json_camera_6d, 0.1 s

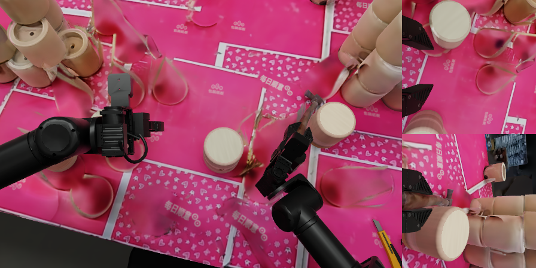R 321 -15 955, 50 -56 66, 82 55 -16, 25. L -159 -17 823, -2 1 100, 100 -4 2, 62. Camera 1021, 0 -31 -95
{"right": {"position": [0.321, -0.015, 0.955], "rotation": [0.272, -0.622, -0.734, 0.823, 0.545, -0.157], "gripper": 0.025}, "left": {"position": [-0.159, -0.017, 0.823], "rotation": [-0.038, -0.999, 0.011, 0.999, -0.038, 0.016], "gripper": 0.062}}

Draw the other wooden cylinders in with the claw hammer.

{"right": {"position": [0.323, 0.003, 0.956], "rotation": [0.265, -0.636, -0.725, 0.823, 0.541, -0.174], "gripper": 0.000}, "left": {"position": [-0.159, -0.017, 0.823], "rotation": [-0.040, -0.999, 0.010, 0.999, -0.040, 0.017], "gripper": 0.062}}
